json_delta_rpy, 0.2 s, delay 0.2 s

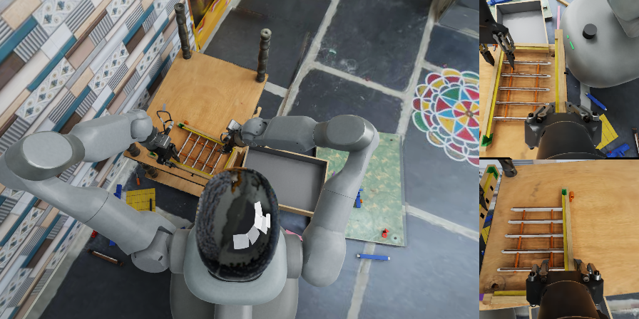R 463 110 377, 16 47 -87, 94 -33 -1, 52. L 335 269 438, -8 -28 -96, -96 28 -1, 20. Camera -41 0 1533, 36 2 -93, 9 -100 2

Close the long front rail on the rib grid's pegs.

{"right": {"grip": 0.12}, "left": {"position": {"x": -6.8, "y": -1.4, "z": -7.0}, "rotation": {"roll": 0.7, "pitch": 0.1, "yaw": -0.4}, "grip": 0.00}}
